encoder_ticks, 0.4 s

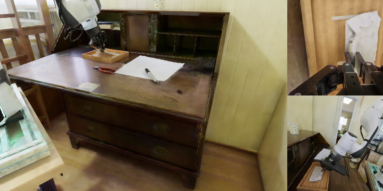R joints -7 21 25 -133 -69 172 152, 529 255 53, 39 13 -91, 85 33 42, 9. Camera 42 -672 302, 58 67 -47, 76 -65 1
1971,2281,2336,537,1262,4010,3779,9

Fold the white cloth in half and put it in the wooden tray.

1995,2303,2307,549,1215,4033,3823,0
